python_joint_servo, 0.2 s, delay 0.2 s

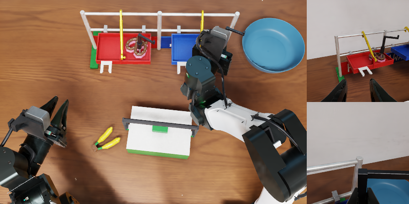R joints 32 108 53 51 61 -5, 459 -151 209, 87 -50 -4, -49 -86 13, 7. L joints 33 32 12 17 55 1, 257 257 239, 93 -36 -3, -36 -93 0, 23. Camera 28 32 901, 33 1 -94, 1 -100 -1
right.servo_j([0.567, 1.877, 0.919, 0.894, 1.059, -0.085])
right.gripper.move(0.007)
left.servo_j([0.581, 0.560, 0.202, 0.297, 0.959, 0.015])
left.gripper.move(0.023)

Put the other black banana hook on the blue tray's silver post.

right.servo_j([0.604, 1.921, 0.938, 0.989, 1.100, -0.038])
right.gripper.move(0.000)
left.gripper.move(0.024)
